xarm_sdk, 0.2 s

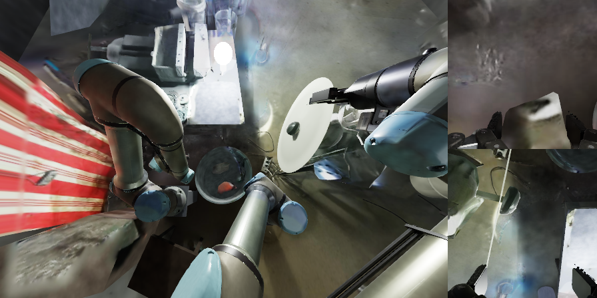R 379 -307 875, 48 6 -88, -6 100 3, 87. L 269 333 304, -7 18 -98, 6 -98 -18, 69. Camera 88 -5 1216, 30 2 -95, 7 -100 0
right.set_servo_cartesian([378.9, -306.7, 874.7, 177.9, 28.8, -177.7])
right.set_gripper_position(846)
left.set_servo_cartesian([269.1, 333.4, 303.8, -169.6, 3.4, 4.4])
left.set_gripper_position(669)

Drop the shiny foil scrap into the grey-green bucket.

left.set_servo_cartesian([239.2, 261.0, 296.3, -173.1, 4.0, 5.7])
left.set_gripper_position(569)
